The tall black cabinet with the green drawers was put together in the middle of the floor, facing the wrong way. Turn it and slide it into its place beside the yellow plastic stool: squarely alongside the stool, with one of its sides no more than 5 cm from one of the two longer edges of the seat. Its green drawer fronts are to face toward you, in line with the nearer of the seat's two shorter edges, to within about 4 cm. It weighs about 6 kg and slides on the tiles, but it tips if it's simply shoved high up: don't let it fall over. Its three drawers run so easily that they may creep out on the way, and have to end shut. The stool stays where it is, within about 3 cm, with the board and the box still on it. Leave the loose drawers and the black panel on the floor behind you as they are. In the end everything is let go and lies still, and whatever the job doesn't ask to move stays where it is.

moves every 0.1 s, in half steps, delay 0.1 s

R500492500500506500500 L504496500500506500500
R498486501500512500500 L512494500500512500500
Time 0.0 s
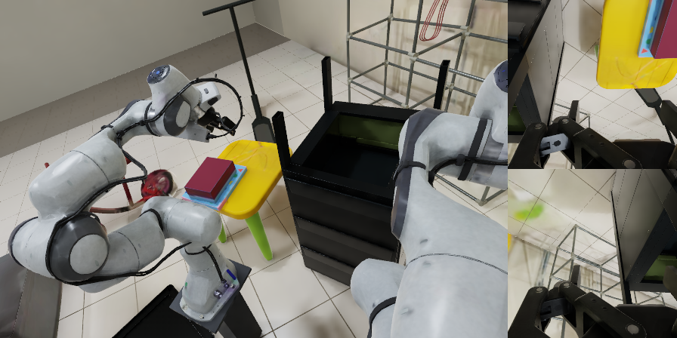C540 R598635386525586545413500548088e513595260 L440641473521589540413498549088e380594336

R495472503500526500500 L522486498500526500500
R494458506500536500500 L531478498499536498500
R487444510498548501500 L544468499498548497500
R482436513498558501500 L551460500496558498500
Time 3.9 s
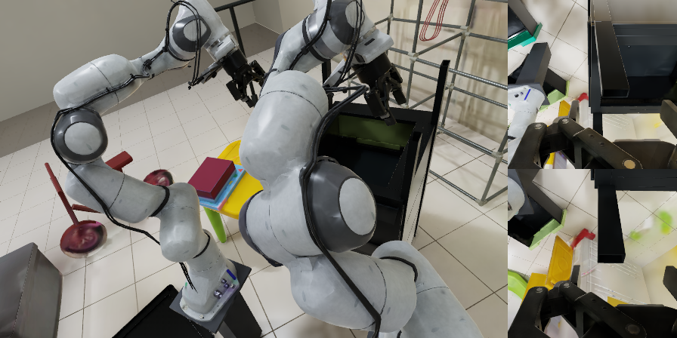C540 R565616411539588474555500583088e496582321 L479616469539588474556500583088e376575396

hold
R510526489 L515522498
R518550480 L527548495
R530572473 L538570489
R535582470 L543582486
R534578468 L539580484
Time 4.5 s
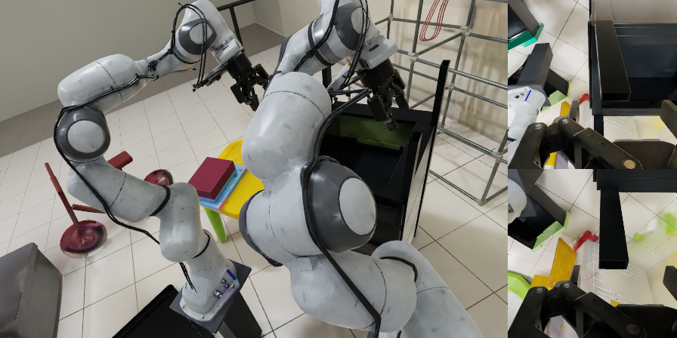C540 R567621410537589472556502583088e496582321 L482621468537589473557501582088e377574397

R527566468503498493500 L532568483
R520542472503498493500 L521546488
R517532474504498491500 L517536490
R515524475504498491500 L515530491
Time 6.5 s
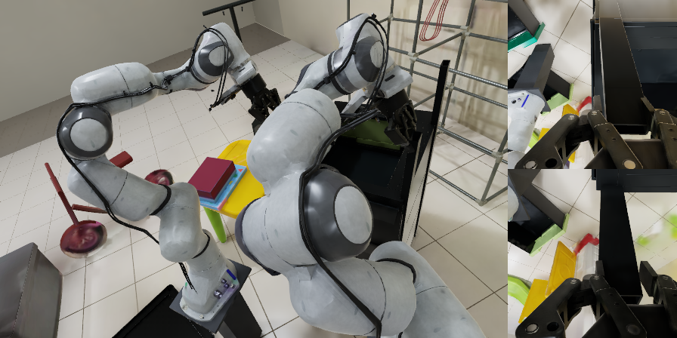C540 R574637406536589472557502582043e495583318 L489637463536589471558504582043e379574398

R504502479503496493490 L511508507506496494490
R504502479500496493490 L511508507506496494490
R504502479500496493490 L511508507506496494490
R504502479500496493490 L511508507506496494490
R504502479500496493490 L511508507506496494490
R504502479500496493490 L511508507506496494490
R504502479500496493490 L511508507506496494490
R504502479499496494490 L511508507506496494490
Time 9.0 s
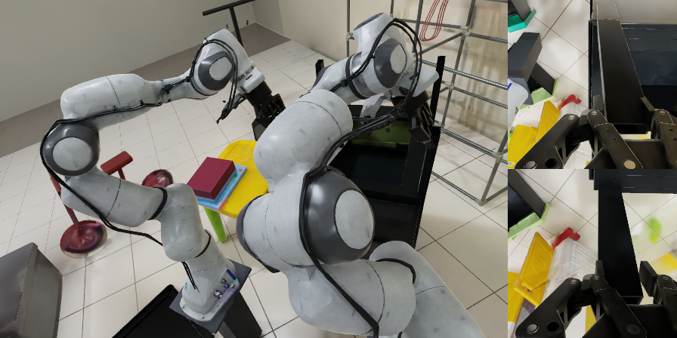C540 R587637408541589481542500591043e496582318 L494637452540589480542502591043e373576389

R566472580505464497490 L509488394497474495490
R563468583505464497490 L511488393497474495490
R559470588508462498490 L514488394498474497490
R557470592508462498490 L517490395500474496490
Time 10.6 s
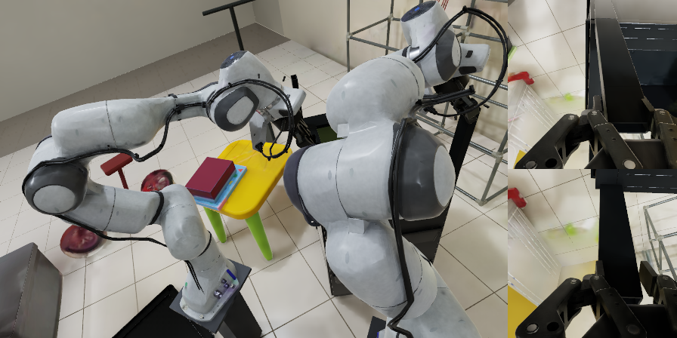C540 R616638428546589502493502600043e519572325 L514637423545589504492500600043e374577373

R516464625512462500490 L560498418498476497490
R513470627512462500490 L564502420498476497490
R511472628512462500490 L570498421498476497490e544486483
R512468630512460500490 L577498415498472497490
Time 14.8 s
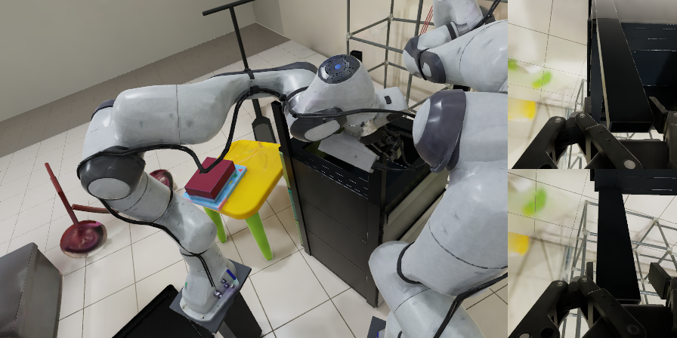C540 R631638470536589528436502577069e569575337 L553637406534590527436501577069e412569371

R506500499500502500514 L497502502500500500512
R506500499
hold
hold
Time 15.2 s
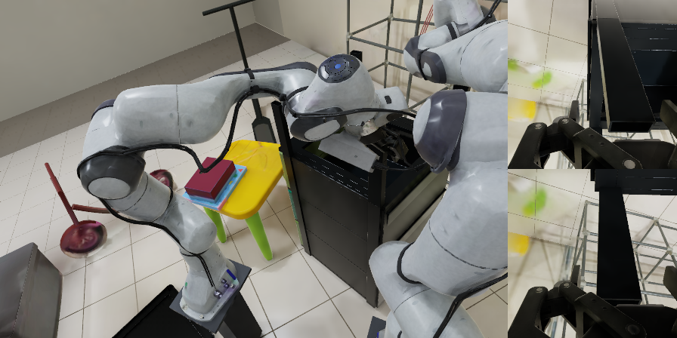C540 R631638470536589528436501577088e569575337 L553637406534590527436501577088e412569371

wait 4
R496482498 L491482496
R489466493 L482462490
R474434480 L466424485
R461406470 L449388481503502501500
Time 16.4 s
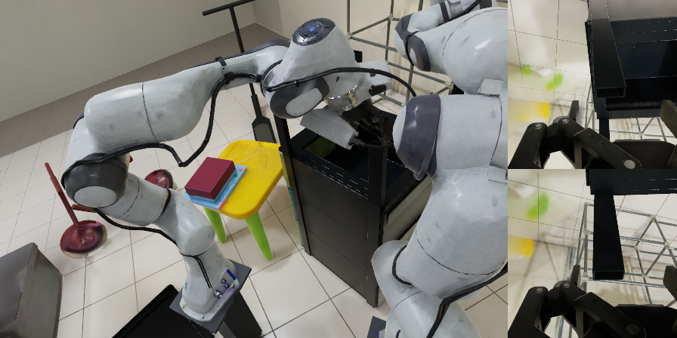C540 R623623465536589527442499581088e559572334 L545618406537590521448502585088e402570369

R406444423497552495500 L397468617502560496500
R404464424500554496500 L401490619503560498500
R403480423501556497500 L405502615503562498500
R405488422502556496500 L408504611502562499500
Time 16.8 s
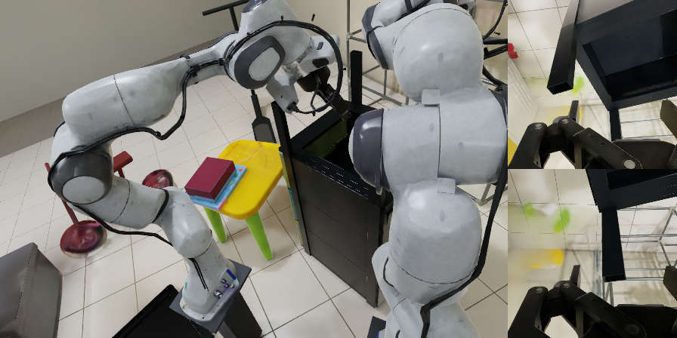C540 R611614457542589517460501592088e545569332 L532610423543590510474502596088e393571371

R404492420501556495500e397506475 L410502607501562497500
R400494422501556495500e404508476 L411500609501562497500
R398496423502556496500 L414498609501564497500
R399496425503556498500 L419494611501564497500
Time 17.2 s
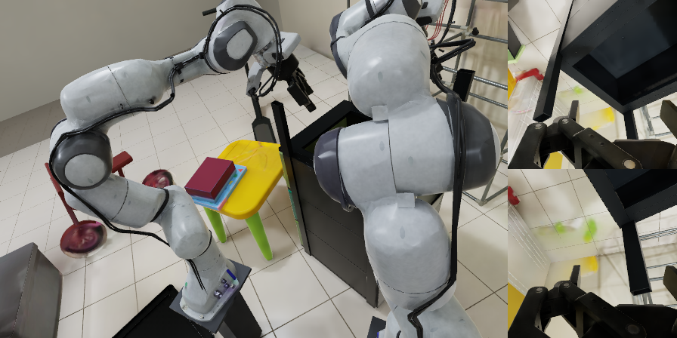C540 R594614445546589501493503600088e530570329 L515612444545589493512502599088e388571380

R402496426503556498500 L425492617502564499500
R400498427503556498500 L431494623503562501500
R398498430503554498500 L432496624503562501500
R398498430505554497500 L433498626504562502500
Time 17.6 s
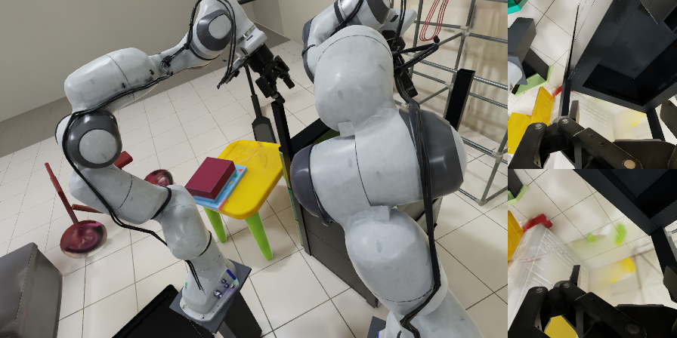C540 R579615435545588487522503597088e521571328 L500613461542588478545501589088e390570388

R397496433505554497500 L434500620504558502500
R397494433505554497500 L438500616502554503500
R398494435505554497500 L452502596503544505500
R399496436506554499500 L464502580504534507500
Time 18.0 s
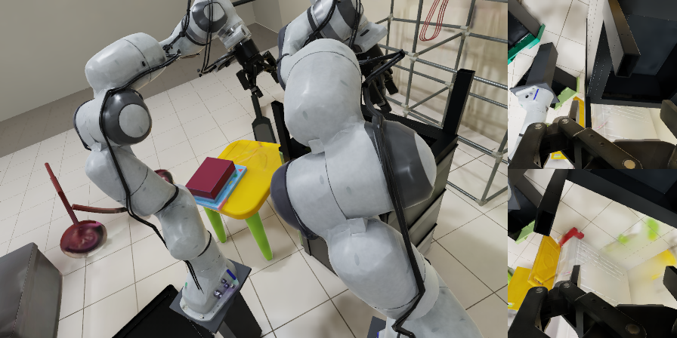C540 R564616424541588474549503587088e513574326 L487614477536587466570499571088e401568398

R407498441506550499500 L484500551504520507500
R413498447506548499500 L496496528501510506500
R429498459506538499500 L499494514
R444498468506530499500 L496492509
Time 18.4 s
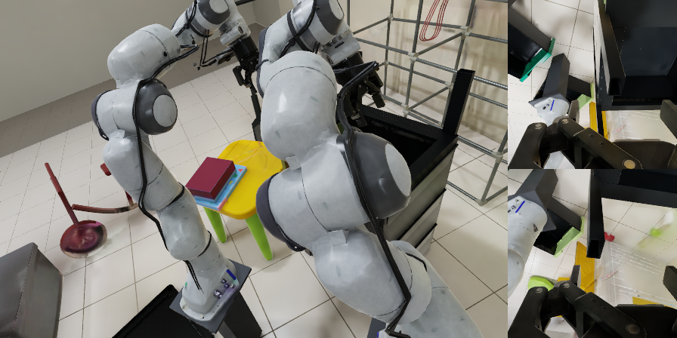C540 R550617414533587464571502571088e507576325 L484615484530588463579499562088e412569404

R464496482504518500500 L493492509
R479496492505510501500 L492494507
R490494499505506501500e472518503 L492494507
R492494502507502503500 L492496507
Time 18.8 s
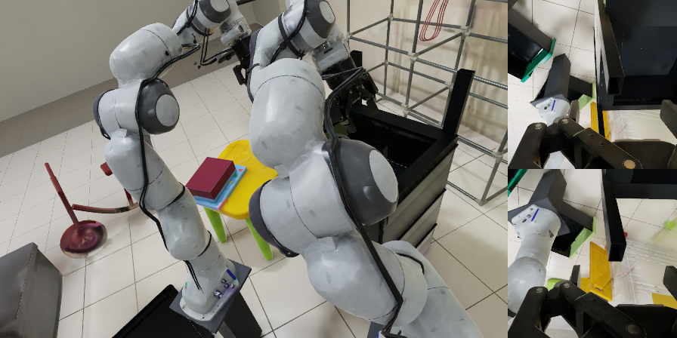C540 R545618411531587461577501564088e503578324 L485615484529588463579499561088e413569404

R492494502507502503500 L493496509
R489494502 L493496509
R489492502 L495496508
R489492502 L495496508
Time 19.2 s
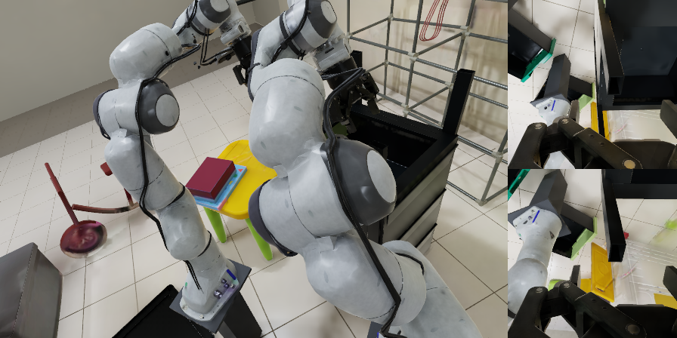C540 R546618411530587461578501563088e503578325 L484615484529588463579499561088e413569405

R491492501 L495496508
R491492501 L495496508
R491492501 L494496506
R491492501 L495496508
R491492501 L497498507
R493492500 L498500504
R497492499
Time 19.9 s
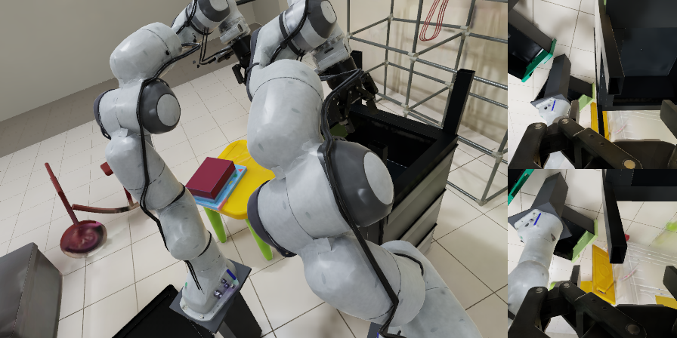C540 R545618411529588462578501562088e502579325 L484614485529588463579500561088e413569405

R500496500
hold
hold
R504500500
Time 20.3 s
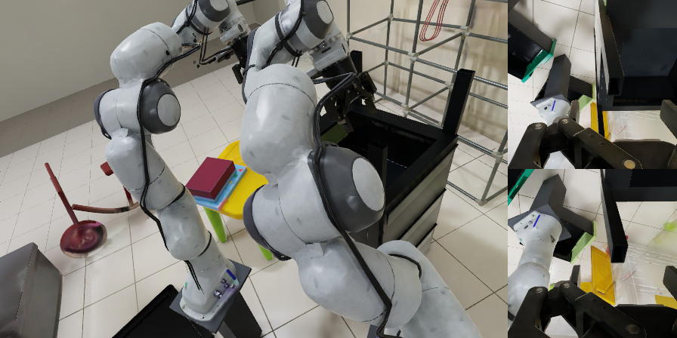C540 R544617411530588464579499562088e500580324 L484614485529588463579500561088e413569405

R504500500
hold
hold
hold
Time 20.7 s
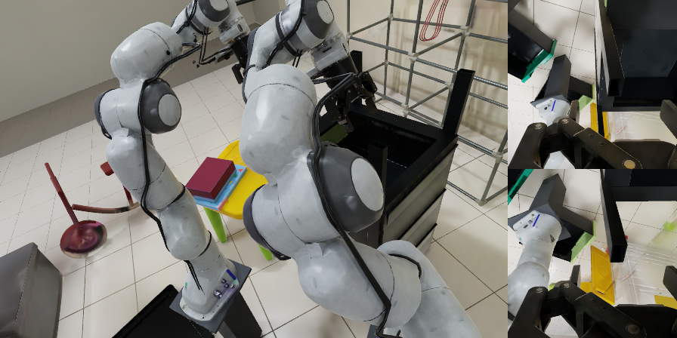C540 R544617411530588464578499562088e499580324 L484614485529588463579500562088e413569405

hold
hold
hold
R511528491 L511524491
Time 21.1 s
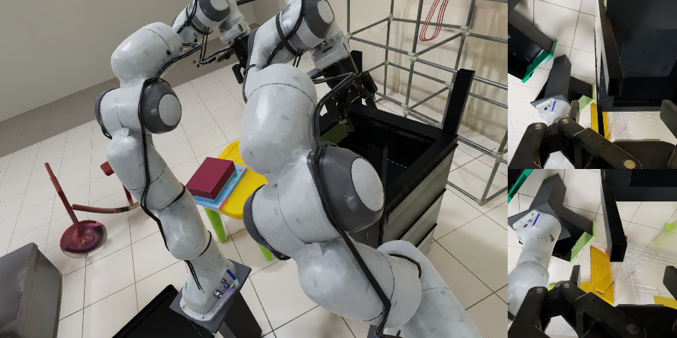C540 R544617411530588464578499563088e500580324 L484614485529588463579500562088e414569405

R522552482 L522550482
R530576473 L530574473
R533586469 L531586470
R527582468 L526582469
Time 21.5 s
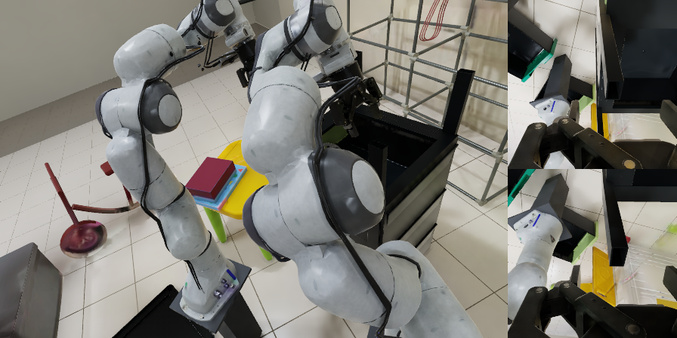C540 R547621410528588462578502562088e499580324 L486618484528588462579502562088e414569405

R522572471501496495500 L517568466
R513550478501496495500 L506542471505498497500
R509542483503496493500 L503530473505498497500
R508536486504498495500 L499526475505498497500
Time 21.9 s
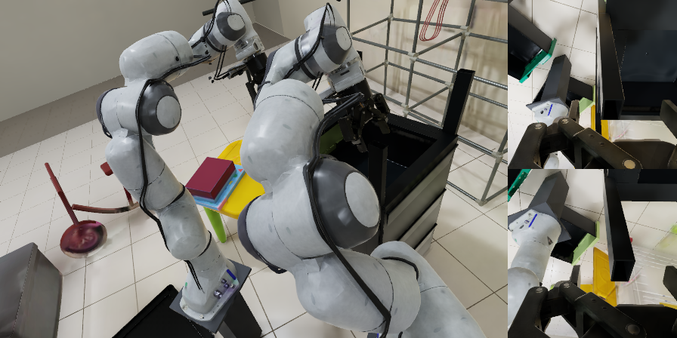C540 R551631405527588461578503562088e497582319 L491630481527588461578503562088e414569404

R506534487504498495500 L497526476505500497500
R506532487 L498528478506500499500
R506530490 L499526479506500499500
R506530490 L498524480506500499500
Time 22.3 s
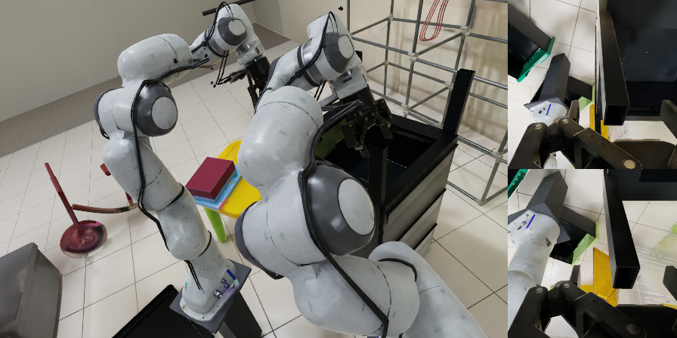C540 R552635404528588462579502562088e495583318 L492632480528588461578503563088e413568403

R504530491 L498524480506500499500
R504530491 L498522480506500499500
R502524492502496496460 L496518481506502499460
R501518495502496496460 L495512484506502499460
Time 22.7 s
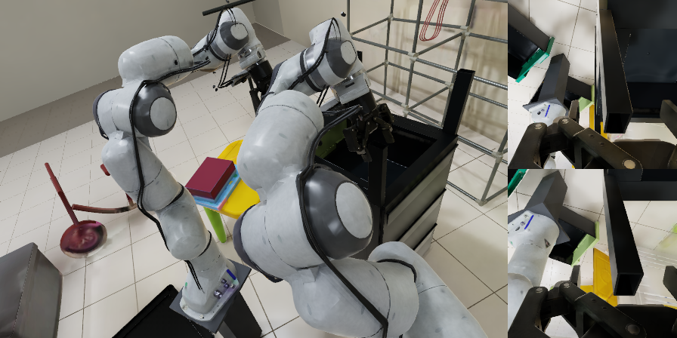C540 R553637403528588462579502562088e494583317 L493635479528588461578503563087e412568403

R498512497502496496460 L495508487508502498460
R499510498502496496460 L493506488508500498460
R497510499502496496460 L493506488508500498460
R497510499502496496460 L492506486506502499460
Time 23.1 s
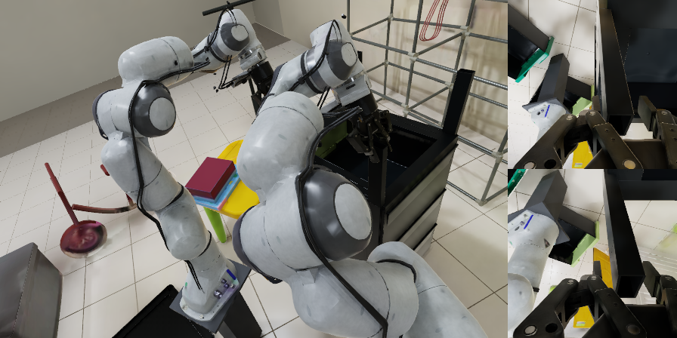C540 R553638402528588461579502562048e494583317 L493636478529588461578502563047e412568403

R497510499502496496464 L497506490508500498463
R501510502504496495477 L506508499508500498476
R502510503504496495477 L506508499508500498476
R502510503504496495477 L506508499508500498476
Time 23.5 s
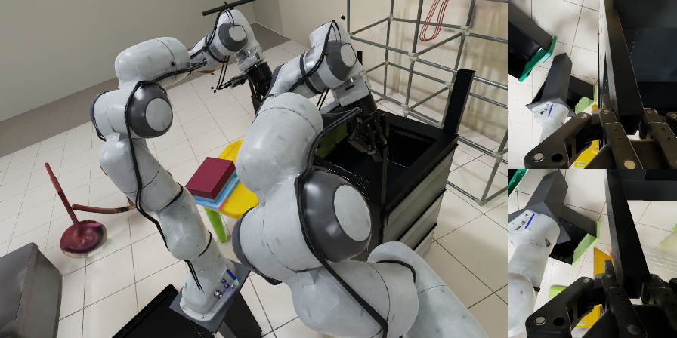C540 R553638402528588461579502562023e494584316 L491635477528587460578503562023e410568402

R502510503502496496490 L506508499508500498490
R502510503 L506508499508500498490
R502510503 L506508499508500498490
R502510503 L506508499508500498490
R502510503 L506508499508500498490
R502510503 L506508499506500499490
R502510503 L506508499
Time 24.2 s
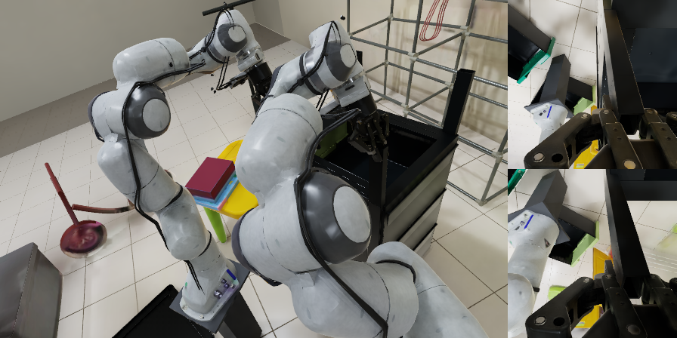C540 R553638402528588462578502562023e494584316 L491635477529588461578502562024e409568401

R502510503 L506508499
R502510503 L506508499
R502510503 L506508499
R501510502 L506508499
R501510502 L506508499
R511504503502496499490 L497504490503498501490
R519496505503494498490 L487496482500496500490
R533494508504490500490 L479494468500492500490
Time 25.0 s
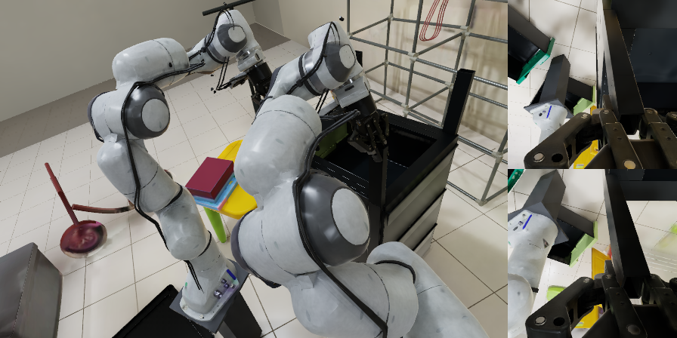C540 R553638402529588463578501563023e493584315 L491635477529588462578502562023e409568401

R547490512506486499490 L472490454498490501490
R565488515507480496490 L464488435498486501490
R578484521507476496490 L456488419497484502490
R584486524508472493490 L455494405495482503490
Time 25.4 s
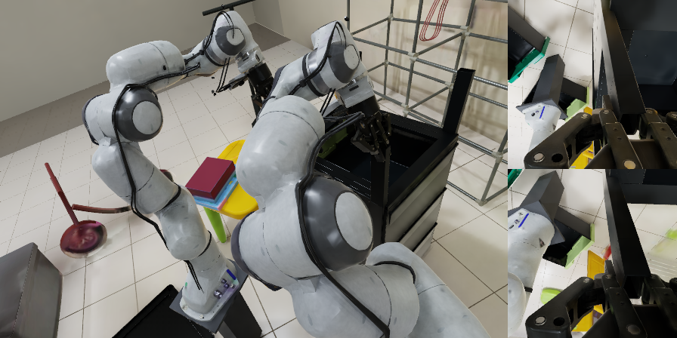C540 R555638402529589465575502567023e494584314 L492635475531588465574500567024e405568399

R585484526507470491490 L452490396494480501490
R580484529505470492490 L453492393494480501490
R576484529504470491490 L453492390494480501490
R573484533504470491490 L457488388494480501490
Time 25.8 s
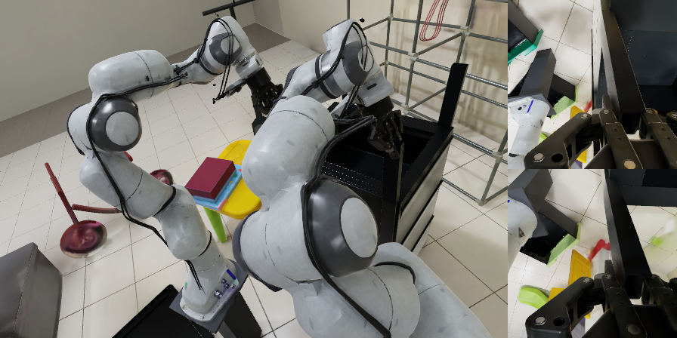C540 R564638403532590471565501576023e494583312 L492635468535589470566500575023e395569393

R572480534504470491490 L458486383495476503490e393532417
R575482537502468492490 L456488371495472503490e380538404
R573478545502466492490 L457490365496472500490
R566476549503466493490 L462496374496474500490e391546407
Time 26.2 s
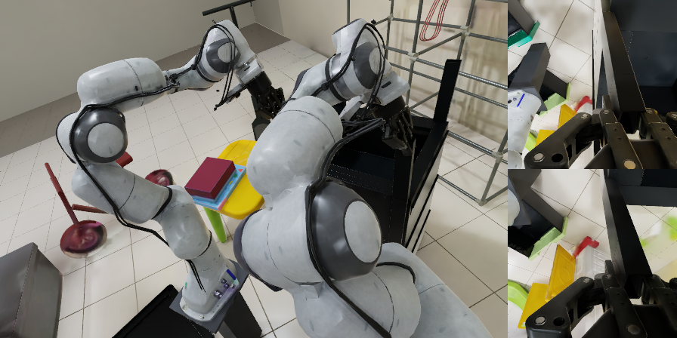C540 R571638404536590475557500582023e495583312 L493635462537589473558501581023e390569388

R566476552503466493490 L462492366496470500490e389550399
R565480559503464493490 L465494363496472500490
R558476566504466495490 L472498375496476498490
R553480569505468497490 L480498388496478498490
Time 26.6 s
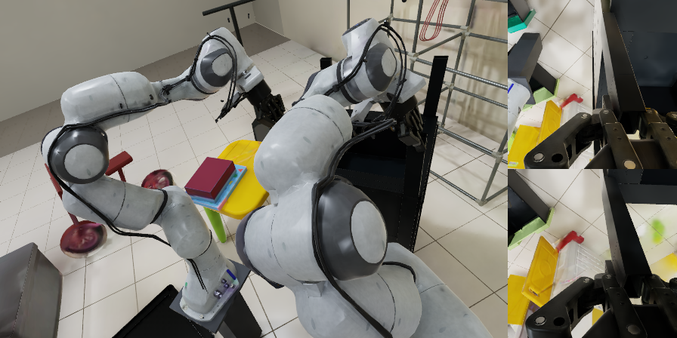C540 R579638406541589480545499589023e496582312 L494635452540589479545501589023e382572380

R550476573503466498490e559464516 L489496395495480499490
R556478583505464497490e568460520 L501500400496480500490
R555484584503466498490 L506506401496480500490
R555484588503464498490e577456524 L510502399495478499490e456540442
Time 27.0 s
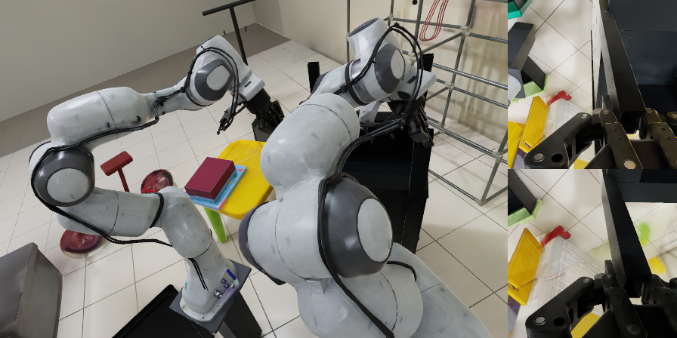C540 R584638409543589485534499594023e498580312 L494635443543589485534499594023e375577371

R564486599505460497490e586452528 L516504386495472499490
R553490601505462501490 L515508389495474499490
R540496602505464504490 L514514399495476499490
R530498601505466504490 L514518406495478499490
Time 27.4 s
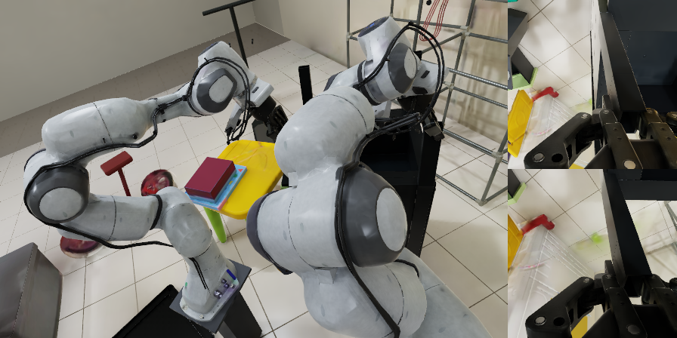C540 R593638415547588492518499598023e502578314 L498635435545589493519498598023e373580365

R524502600505468504490 L516516409493480500490
R525502608504464502490e589462536 L521514413493478500490
R528506621505462504490e601460540 L530514417492478498490
R522504619504464507490 L533516418493478500490
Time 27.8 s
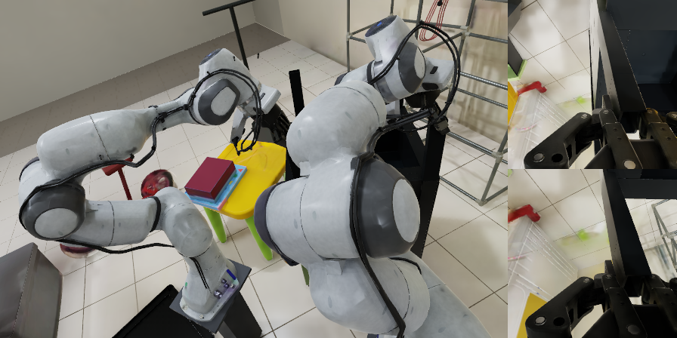C540 R598638420549587498506499600023e506576316 L502635428546589499507498600024e372582360

R517506618505466509490 L532516421493478500490
R509502618505466509490 L535512421493476500490e500512472
R510500619505466509490e602470542 L539510414491474501490
R508500630505462509490e611470546 L544512418493474500490
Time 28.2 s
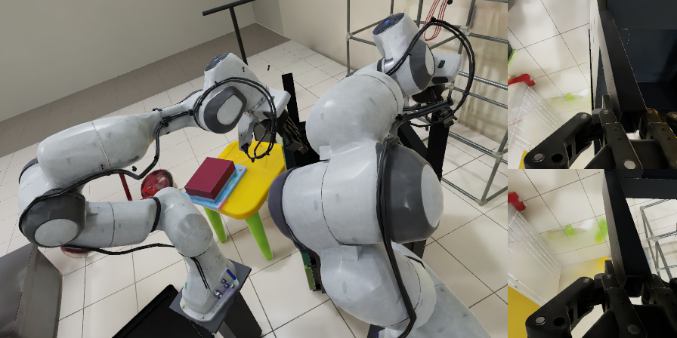C540 R602638426550587503496499600023e512573318 L506635424546589504497498600024e373583358

R502498632505464509490 L546514424493476500490
R496494635503464510490e616474547 L547510430493476500490
R495498647503460510490e630474551 L552510439493476500490
R491496650505462513490 L556508441491476501490
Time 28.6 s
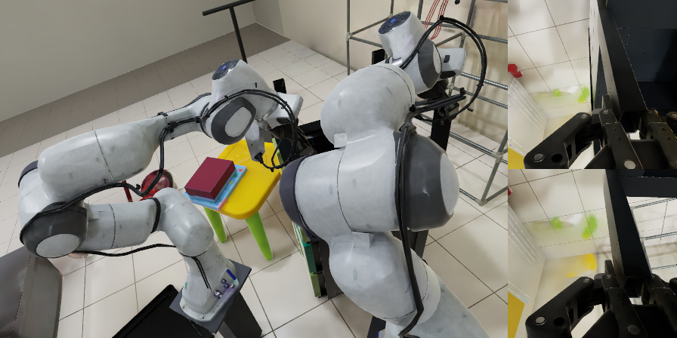C540 R607638434550586509481501598023e518571321 L512635418546588511481497598024e375584353

R490498643507464512490 L558510440491476501490
R486496634507466512490 L560506441489478502490
R486498625506468510490 L562508440489478502490e549480496
R484492610508472509490 L557504436489480504490
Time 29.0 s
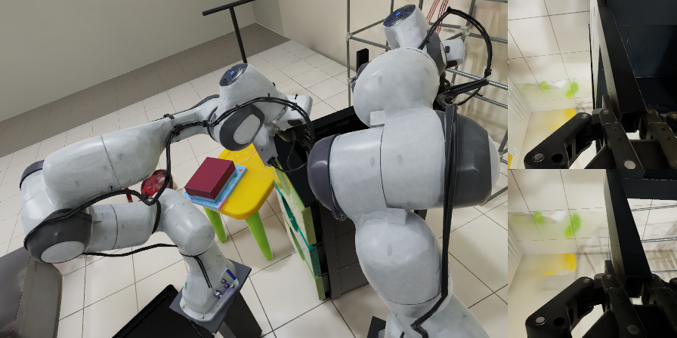C540 R608638445547587515467501595023e529569325 L516635417546587517470497595024e379583350

R478496604508476509490 L553502441490486503490
R475498594506480510490 L547502446490490503490e535482505
R474498590507482508490 L547502446489490504490
R472498586507482508490 L544504448490492503490
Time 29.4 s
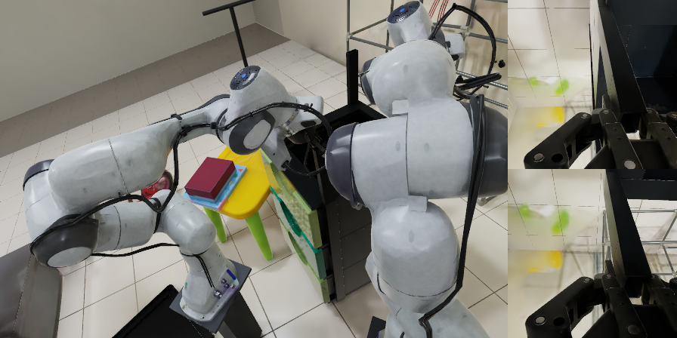C540 R609638451545587519459501591023e535569327 L520635415544587521462497592024e383583348

R468502584507484508490 L540504453490494503490
R467498582506486510490 L537502457490496503490
R466496576506488510490e560504527 L534498456490498503490
R463492583506486510490e566506528 L533496462490498503490
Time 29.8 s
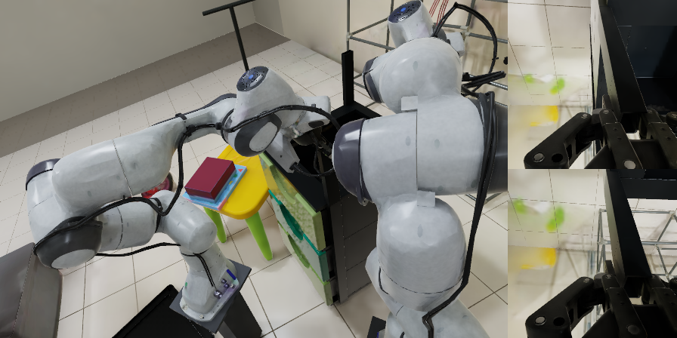C540 R610638454545587521455501589023e538569328 L523635413543587523457498590024e385583347

R462488585506486510490 L533492466492496502490
R462488581506488510490 L531492465492498502490
R461490575506490510490 L527488463492500502490
R459490568506492510490 L524486462492502502490
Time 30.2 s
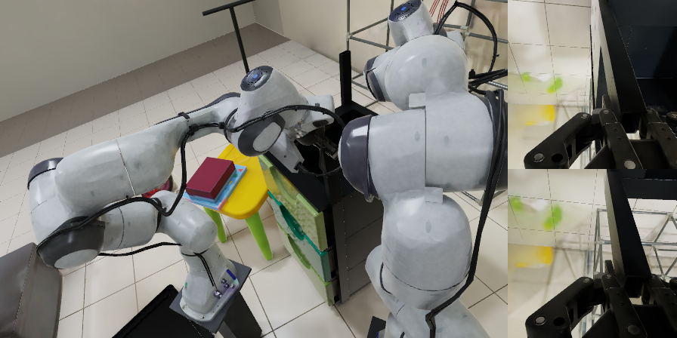C540 R610638457544587522453502588023e541569329 L524635413542587524454498589023e387582347

R460488566506492510490 L522482463492504502490
R500500500500500500490 L500500500500500500490
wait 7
R493500511501498502490 L504500495
R485500523502498503490 L509496488497500502490
R478500537503494505490 L516494484
R469500553504492507490 L522490478495498503490
R460498570505488509490 L529488474493494504490
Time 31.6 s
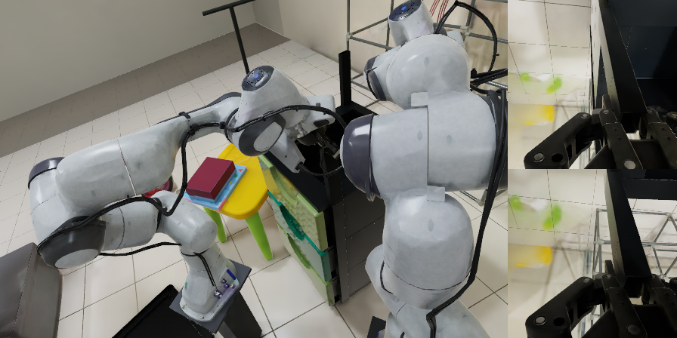C540 R610638457544587522452502588023e542569330 L524635413542587524453498588023e388582347

R451498590507484512490 L535484470490492503490
R446500602507480512490 L542484473492490502490
R444496610507478512490 L543484474494488501490
R441494612507476512490 L543482479494488501490
